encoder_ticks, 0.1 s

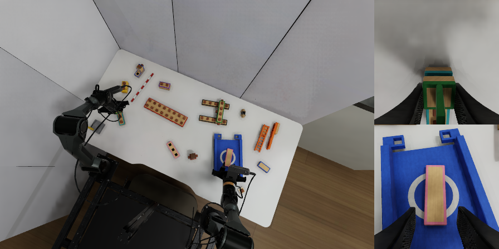R joints 0 85 -8 -11 -28 3, 269 -276 73, 69 13 -72, 20 -98 1, 45. L joints 16 108 -55 -2 41 -24, 294 399 34, -2 -1 -100, 67 -74 0, 31. Camera 153 -96 1151, 20 10 -97, 42 -91 0
2051,3017,1953,1924,1727,2077,45,2232,3282,1423,2030,2509,1771,31

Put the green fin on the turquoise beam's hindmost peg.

2051,3017,1953,1924,1727,2077,45,2230,3285,1427,2035,2504,1770,0
